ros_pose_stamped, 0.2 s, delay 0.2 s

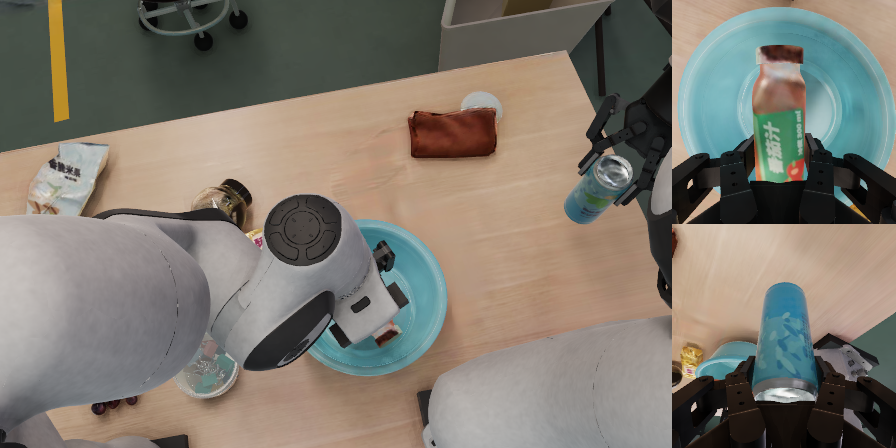R 258 -431 215, -32 49 -81, -84 -55 0, 49. L 199 -96 113, 8 -18 -98, -39 90 -20, 39. Camera -38 -29 992, 36 -6 -93, -17 -99 0
right_pose: {position: {x: 0.2585, y: -0.4305, z: 0.2147}, orientation: {x: -0.837, y: 0.451, z: 0.272, w: 0.148}}
right_gripper: {position: 0.0490}
left_pose: {position: {x: 0.1986, y: -0.0957, z: 0.1135}, orientation: {x: -0.203, y: 0.974, z: -0.098, w: 0.018}}
left_gripper: {position: 0.0385}

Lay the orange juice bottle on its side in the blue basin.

right_pose: {position: {x: 0.2585, y: -0.4304, z: 0.2147}, orientation: {x: -0.837, y: 0.451, z: 0.272, w: 0.148}}
right_gripper: {position: 0.0091}
left_pose: {position: {x: 0.1990, y: -0.0994, z: 0.0538}, orientation: {x: -0.203, y: 0.974, z: -0.102, w: 0.019}}
left_gripper: {position: 0.0000}
